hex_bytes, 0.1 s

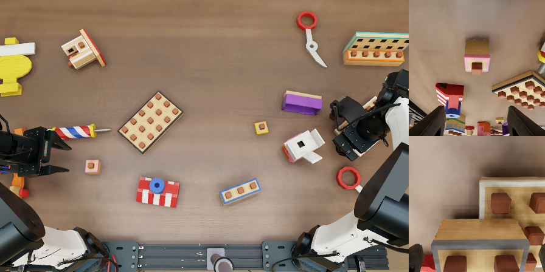R 390 848 253, 1 100 1, 78 -2 62, 95. L -318 787 185, 51 86 1, -2 0 100, 50. Camera 896, 1 96 29, 100 -1 0

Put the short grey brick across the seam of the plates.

80080080080080080000880080080080080080075D
